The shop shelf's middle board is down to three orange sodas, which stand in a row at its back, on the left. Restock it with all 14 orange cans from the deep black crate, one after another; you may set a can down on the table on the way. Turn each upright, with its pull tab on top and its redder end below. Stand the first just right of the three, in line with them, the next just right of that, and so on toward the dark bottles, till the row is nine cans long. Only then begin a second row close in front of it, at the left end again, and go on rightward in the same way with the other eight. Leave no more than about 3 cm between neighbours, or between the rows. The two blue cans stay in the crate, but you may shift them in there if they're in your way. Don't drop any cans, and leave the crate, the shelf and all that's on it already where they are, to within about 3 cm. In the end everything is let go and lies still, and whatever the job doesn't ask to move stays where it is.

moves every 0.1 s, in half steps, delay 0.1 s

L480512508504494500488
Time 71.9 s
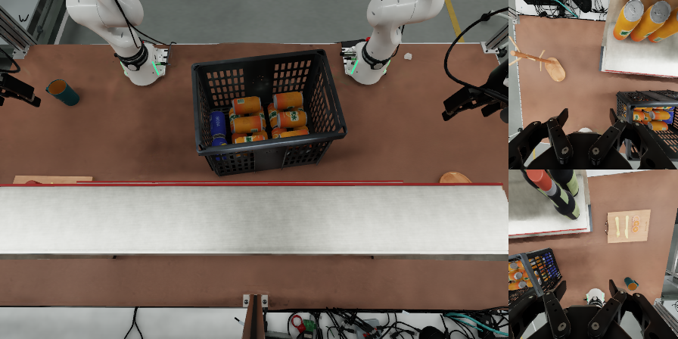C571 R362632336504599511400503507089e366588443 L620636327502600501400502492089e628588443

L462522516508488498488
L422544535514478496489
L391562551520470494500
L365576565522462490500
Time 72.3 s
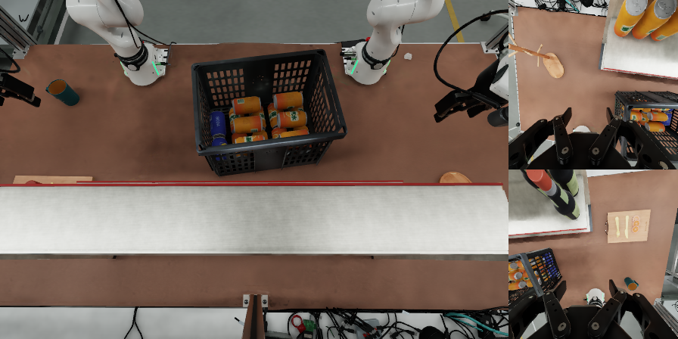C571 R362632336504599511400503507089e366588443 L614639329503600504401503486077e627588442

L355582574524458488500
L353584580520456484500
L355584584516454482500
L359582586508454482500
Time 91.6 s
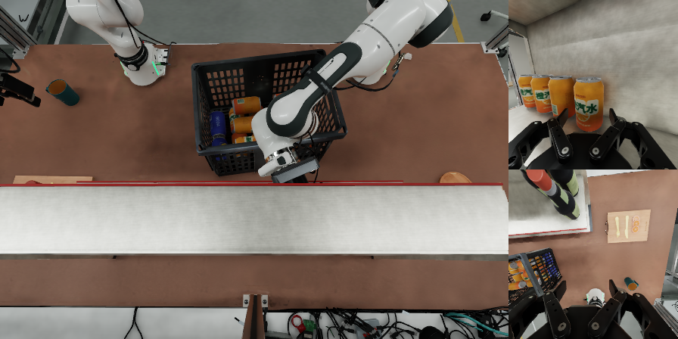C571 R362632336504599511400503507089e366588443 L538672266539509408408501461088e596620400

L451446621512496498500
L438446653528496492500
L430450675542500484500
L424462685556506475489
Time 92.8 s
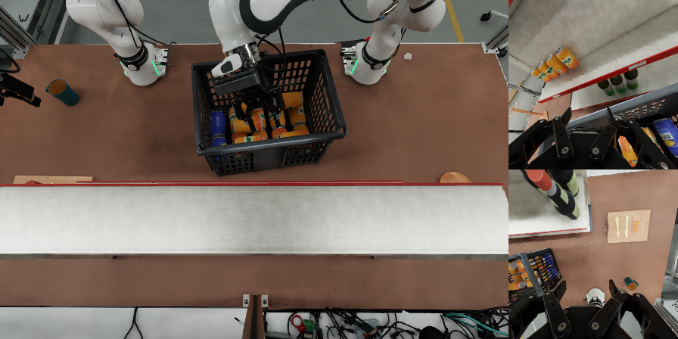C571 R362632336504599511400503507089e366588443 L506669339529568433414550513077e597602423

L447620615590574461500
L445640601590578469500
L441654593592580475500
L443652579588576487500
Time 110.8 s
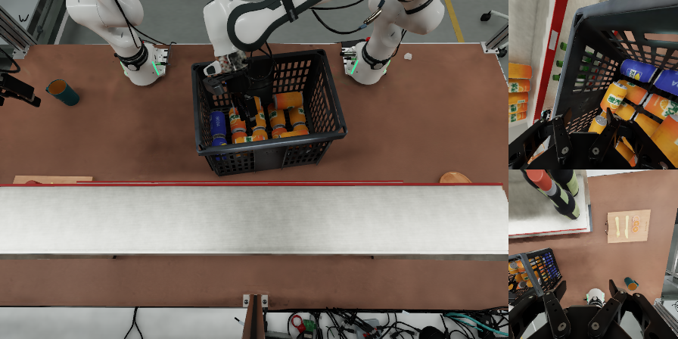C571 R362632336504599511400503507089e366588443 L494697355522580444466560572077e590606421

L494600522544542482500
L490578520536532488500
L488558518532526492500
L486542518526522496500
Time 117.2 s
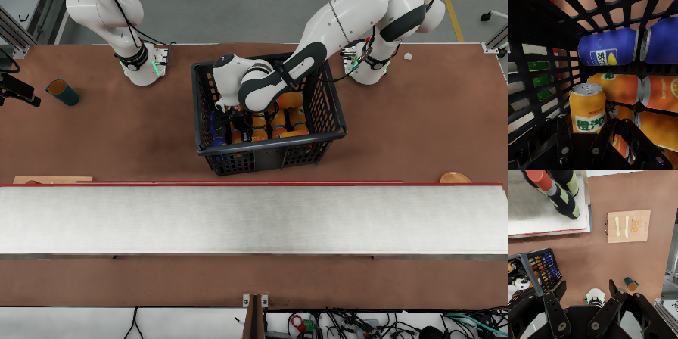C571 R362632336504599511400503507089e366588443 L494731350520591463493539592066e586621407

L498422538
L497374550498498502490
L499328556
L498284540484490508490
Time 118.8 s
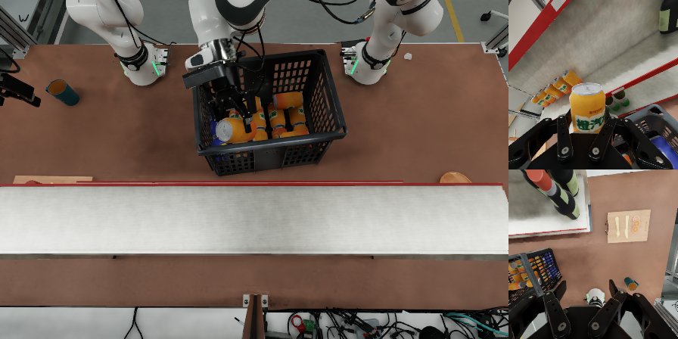C571 R362632336504599511400503507089e366588443 L488656323522551416414551509066e584610422

L486470310431470569490
L496480312439482559490
L504482316445488551490
L514488328458494536490
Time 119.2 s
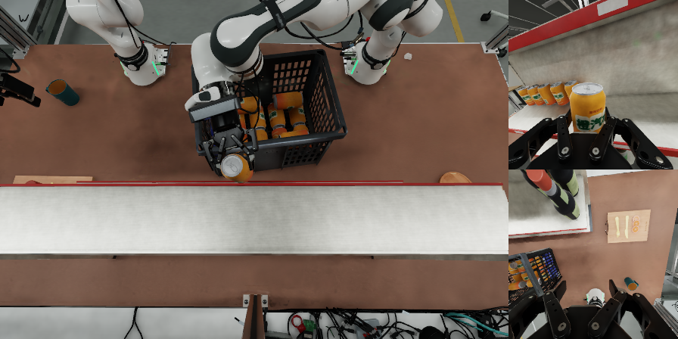C571 R362632336504599511400503507089e366588443 L489659292524525406403513479066e577625413

L524490338470498524490
L527490362482502512490
L529486382490504506490
L525482406494504504490
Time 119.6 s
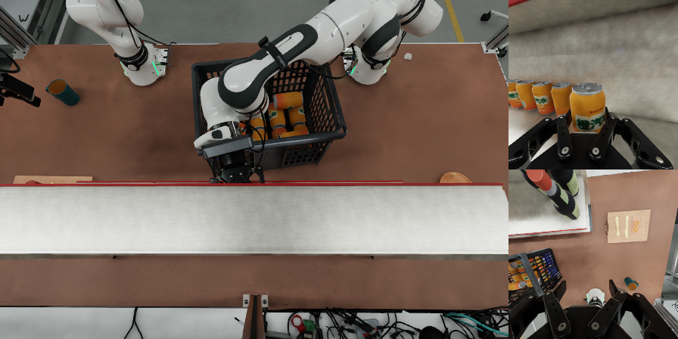C571 R362632336504599511400503507089e366588443 L493665274525518405403502475066e574637406

L521478424494504502490
L515476438496506498490
L511476446496506496490
L506468460496506494490
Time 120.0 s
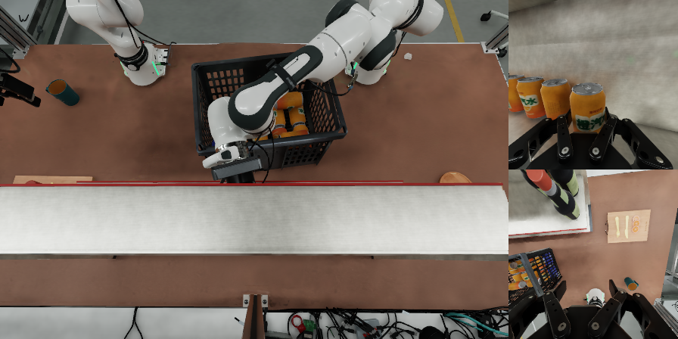C571 R362632336504599511400503507089e366588443 L498670264525518405403499475066e574646401

L502460470496506494490
L498460478498506494490
L498462482498506496490
L498462484498506496490
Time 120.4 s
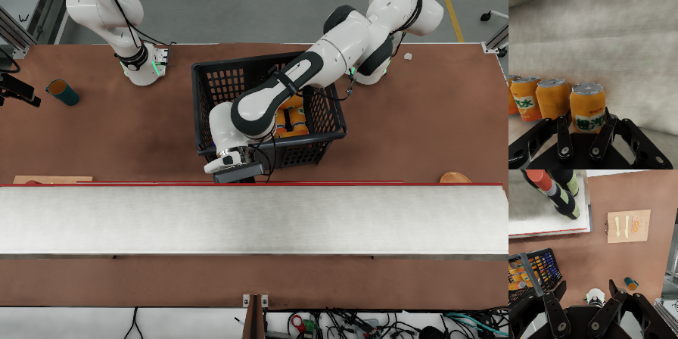C571 R362632336504599511400503507089e366588443 L498670261525517405403499474066e574649400

L498462486498506496490
L500464488498506496490
L502472490
L502482494
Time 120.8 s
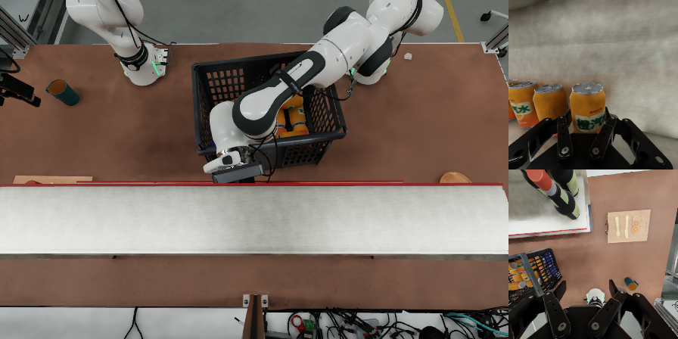C571 R362632336504599511400503507089e366588443 L498667260523516404403500477066e574650400

L502490500
L500496502
L500498504
L500498504
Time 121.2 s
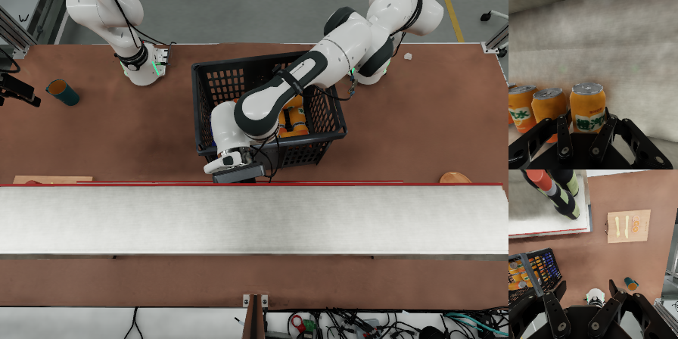C571 R362632336504599511400503507089e366588443 L498666259522515404403500477066e574650399

L500498504
L500498504
L500500504
L500500504
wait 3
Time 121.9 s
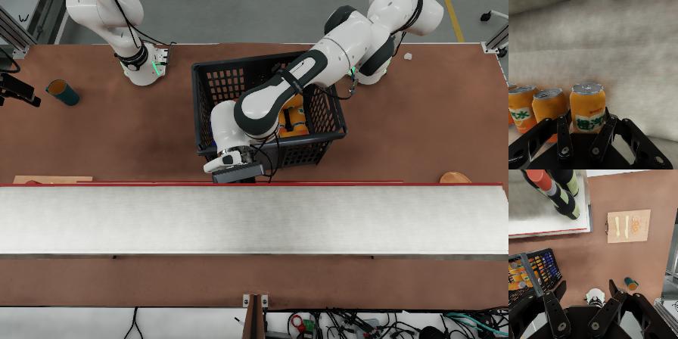C571 R362632336504599511400503507089e366588443 L498665259522516404403501478066e575649400

hold
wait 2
L506514498
L510528498
L510532498
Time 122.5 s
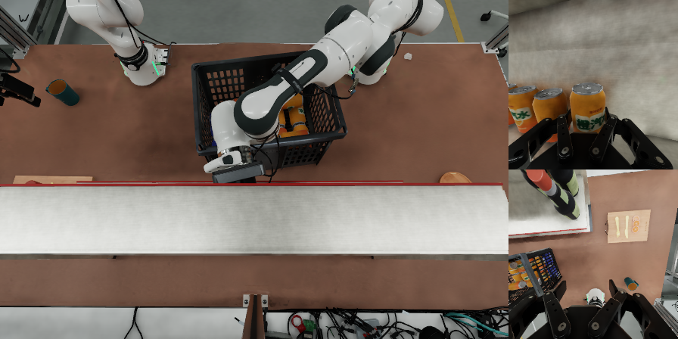C571 R362632336504599511400503507089e366588443 L498666259522516404403501478066e575648400

L506530498
L502520498
L500512498
L500506498
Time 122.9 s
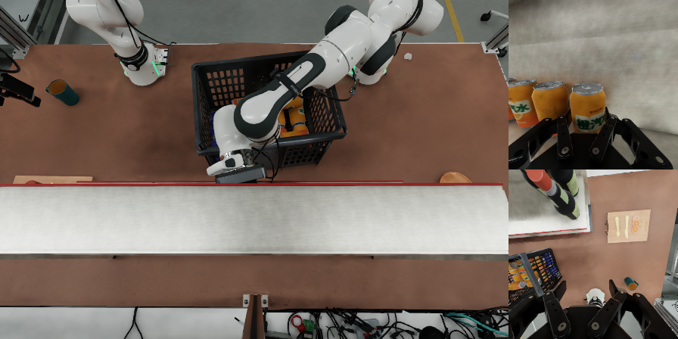C571 R362632336504599511400503507089e366588443 L499670259523515404403501477066e575648399

L500506498
L500506500
L500506500
L500506498
L500506498
L498506498500500500518
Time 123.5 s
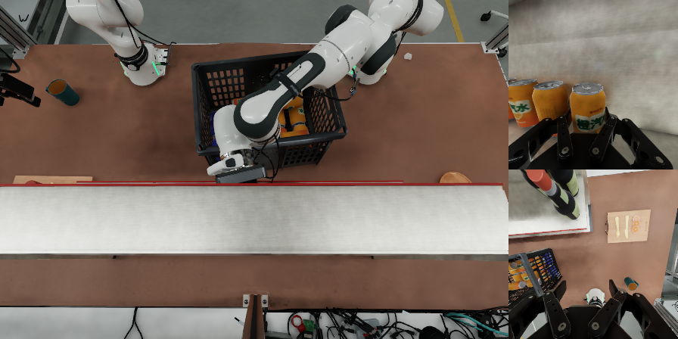C571 R362632336504599511400503507089e366588443 L499670259523515404403501477066e575648399

L498506498500500500518
L498506498500500500518
L500508500502500500512
L500508500
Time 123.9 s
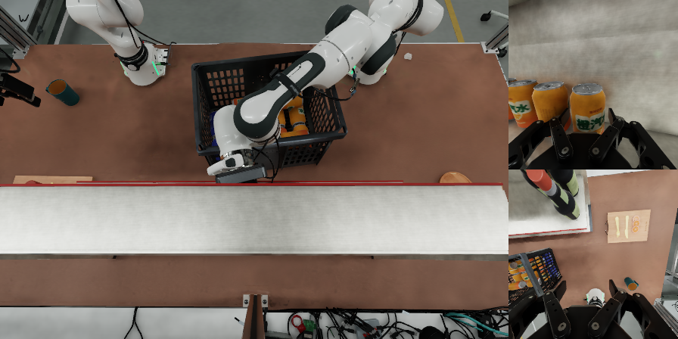C571 R362632336504599511400503507089e366588443 L499670259523515404403501477084e575648399

L500508500
L500508500
L500508500
L500508500
L500508500
L500506500
L498504508
L496502518
L494500528
L492492536
L492484542
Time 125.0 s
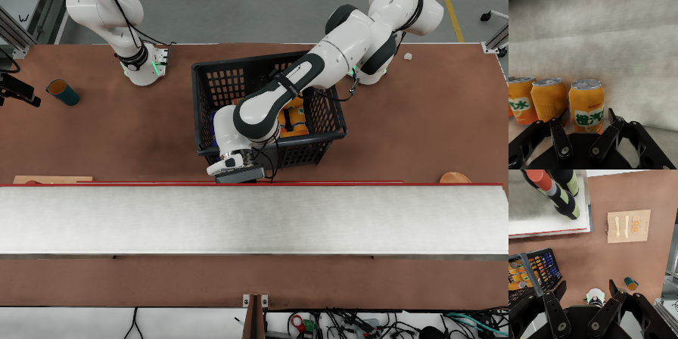C571 R362632336504599511400503507089e366588443 L499672260522516404403501478084e575647400

L493476548
R522508506504490500489 L493468560
R544514512508480500489 L493464570
R586530525516460500489 L505454588500494500500
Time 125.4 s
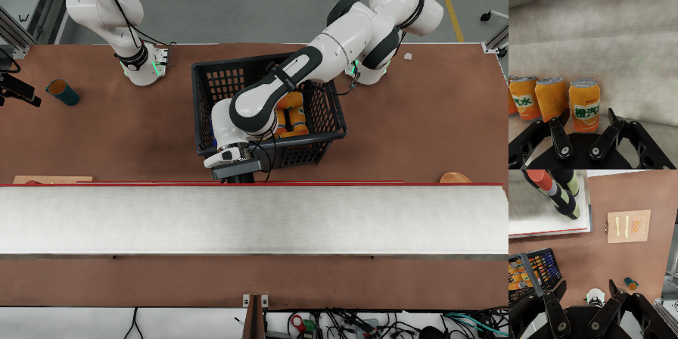C571 R363632336503599512400503506083e366588442 L496671265521516404402501479084e575642402

R620544537524444500500 L519448604502490500500
R651560546528428500500 L553444611510484500500
R665568552530420502500 L585446617516480500500
R667572558530414502500 L627446621524474502493
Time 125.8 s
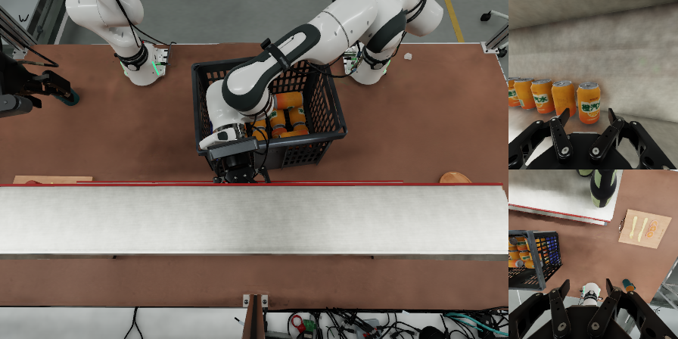C571 R382637341500598522402505479078e369588440 L496665277524518405403501476084e577631407

R663572560528412504500 L659446624530470504493
R657572560526414504500 L685448626534468506493
R653572560524414502500 L699450626536468506500
R649572560522416502500 L705454624538466508500
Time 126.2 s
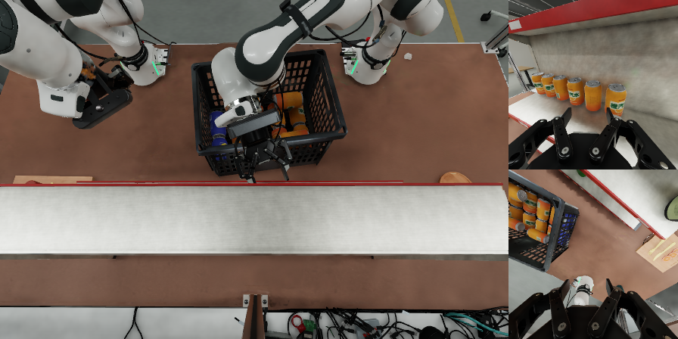C571 R410647350489594533421511440078e375590435 L514657292536533413407501462077e587612416

R647572560520418502500 L707458622538466510500
R647574560516422502500 L703462618536466516500
R649576556514424500500 L701466616536466520500
R649584552512426498500 L699468616534464526500
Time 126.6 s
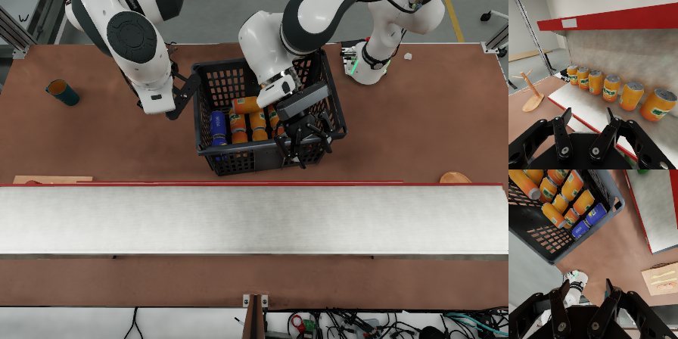C571 R435658362475590535451519415078e383593431 L542651307546551428416501446077e603597428

R649590548512430498500 L697468616532462530500
R643606548512438498500 L695466614530460536500
R637616547514444498500 L693466614530460542500
R625632547516452498500 L691468614527458550500
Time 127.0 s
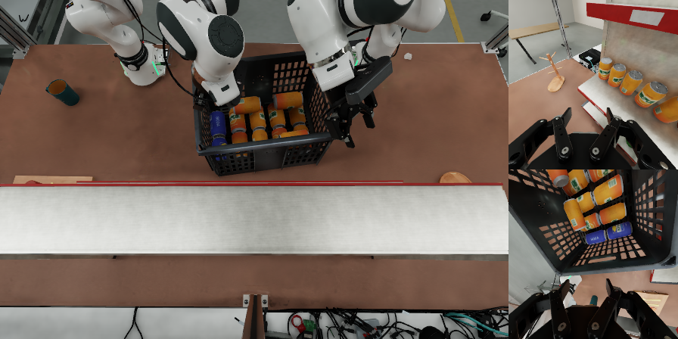C571 R460675375464588530486527405078e394599425 L573646322548572451431496428077e620589446

R617642547516458500500 L687468614525458556500
R604644545514464502500 L677472610521460562500
R594642545512470502500 L667474608517460568500
R580622537508476500500 L639478596511466564500
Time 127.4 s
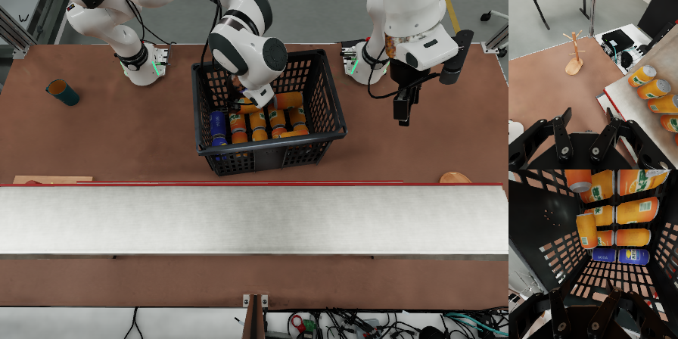C571 R476697385457585530502535406078e405608419 L602641336533589470454488412077e632587463

R566602529506480500500 L615482587507470560500
R552574519504484498500 L577488569503480548500
R542554514502488498500 L549492553500486538500
R536540508500490498500 L518496536500496526500
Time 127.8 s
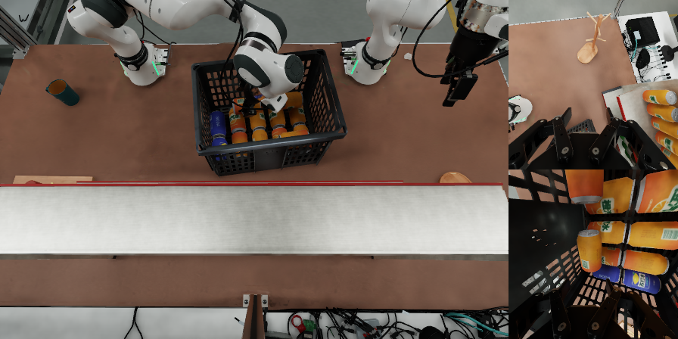C571 R483710390455584531508538408078e412616415 L619639345516596476472481406077e640589475

R530534506498490498500 L498498522500500516500
R524522502498492498500 L488498512500504510500
R518514498498492498500 L486498508500506508500
R512508494498494498500 L488496506500506506500
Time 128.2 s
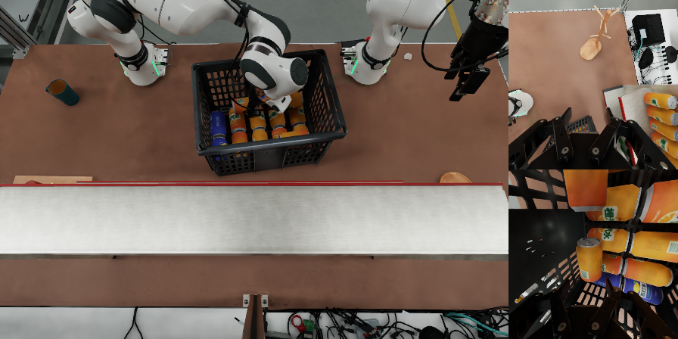C571 R486715392454584530511539408078e415619415 L621639348510597476476479405077e642591479

R510504494 L488494506500506506500
R510504494 L492494506500504506500
R508504494 L496494506
R508506496 L500494504
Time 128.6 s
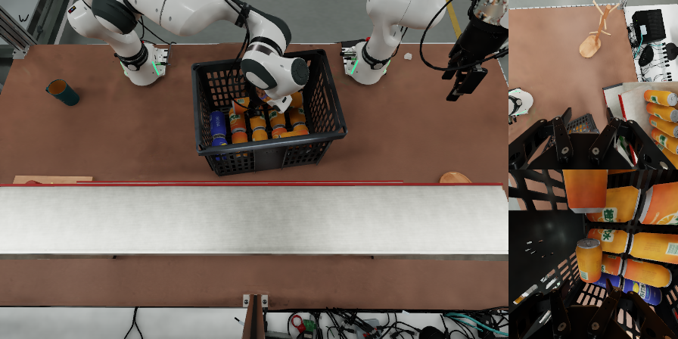C571 R487715392454584529511538408078e415619415 L619639348508597476475479405077e642591479

R506506498 L502496504
R504504500 L504498502
hold
hold
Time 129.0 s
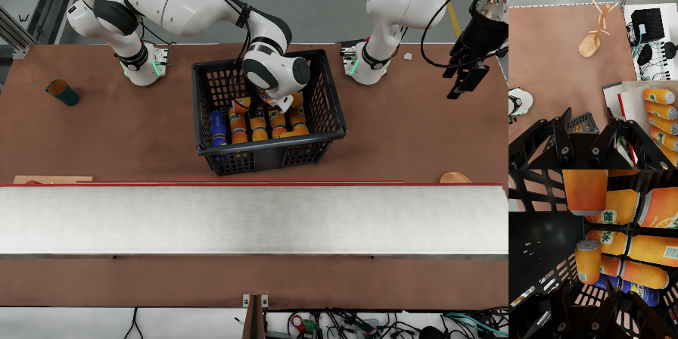C571 R488716391454584528513538408078e416620414 L619638348507597476475478406077e642591480

hold
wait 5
R498514510502500502505
R500528520502502504505
R500538524504502504505
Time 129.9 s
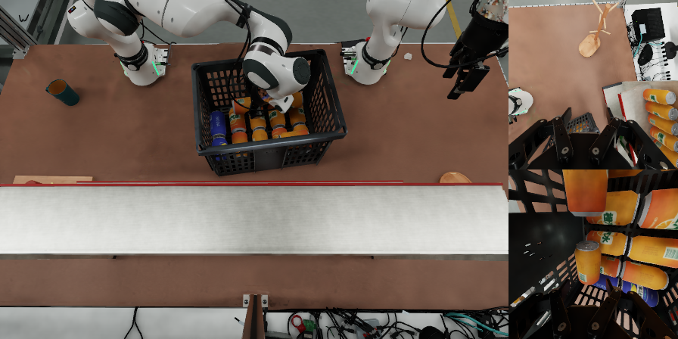C571 R488716392454584528513538409083e416621414 L620638348507597476475478406077e642591480

R498544528
R498544524
R496540524500504504500
R492536522500506504500
